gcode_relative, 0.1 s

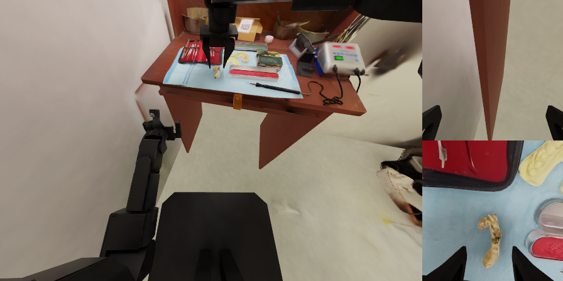R 643 7 38, 0 0 -100, 2 -100 0, 44. L 559 222 -171, 94 -2 -34, -3 -100 -1, 100. Base. Camera 217 27 254, 50 -1 -87, 0 -100 1

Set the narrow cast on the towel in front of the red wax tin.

T1 G91 G1 X0.0 Y-0.5 Z-4.9 A-0.1 B-0.1 C-0.6 S43.7
T2 G91 G1 X0.0 Y0.0 Z0.0 A0.0 B0.0 C0.0 S99.4
